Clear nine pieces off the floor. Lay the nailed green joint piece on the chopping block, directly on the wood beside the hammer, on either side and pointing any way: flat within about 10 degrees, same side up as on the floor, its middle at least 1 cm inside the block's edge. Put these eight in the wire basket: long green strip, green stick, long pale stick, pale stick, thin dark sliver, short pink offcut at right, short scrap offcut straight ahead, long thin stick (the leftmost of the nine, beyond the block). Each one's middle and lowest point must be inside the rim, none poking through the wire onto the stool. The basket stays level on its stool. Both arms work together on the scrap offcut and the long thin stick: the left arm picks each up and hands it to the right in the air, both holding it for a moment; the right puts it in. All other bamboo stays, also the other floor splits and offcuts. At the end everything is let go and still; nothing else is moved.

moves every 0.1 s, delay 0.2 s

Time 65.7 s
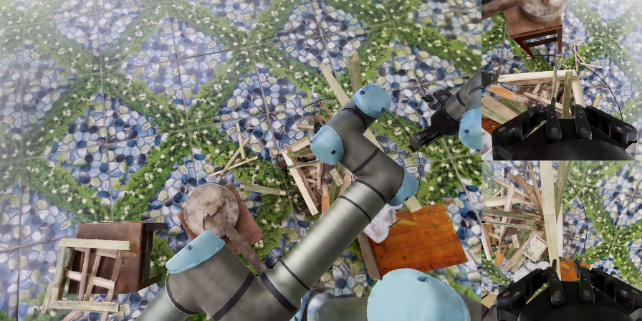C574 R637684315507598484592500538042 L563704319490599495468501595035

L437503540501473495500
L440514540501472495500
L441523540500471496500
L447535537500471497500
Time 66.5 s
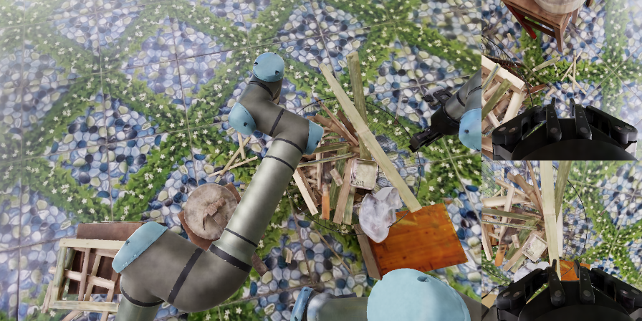C574 R637684315507598484592500538042 L522716346505600497415506552034

L468564527499474498500
L471567525499475499500
L473567524499476499500
L476569522499478499500
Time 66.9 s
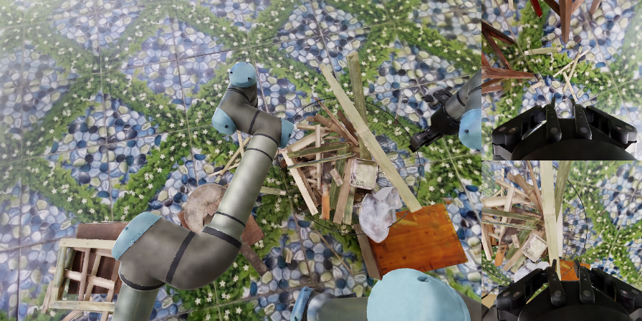C574 R637684315507598484592500538042 L510738356509600499403509522034

L478569521500479499500
L484569517500482500500
L488566515500485500500
L494554510500491501500
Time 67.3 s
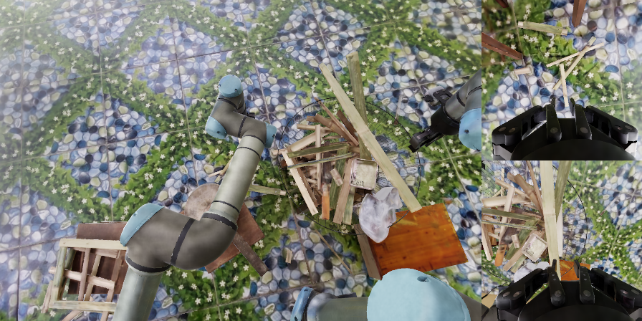C574 R637684315507598484592500538042 L502763364510599500401510494034

L497544506500494501500
L500523502
L501510501
hold
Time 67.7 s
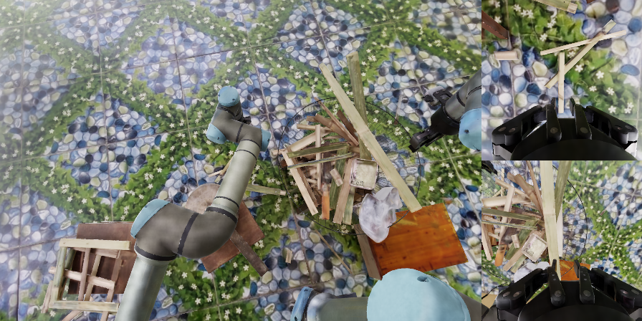C574 R637684315507598484592500538042 L500782367509600501402509482034

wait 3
L501512500
L503523501
L504529501500501500500
L504524501
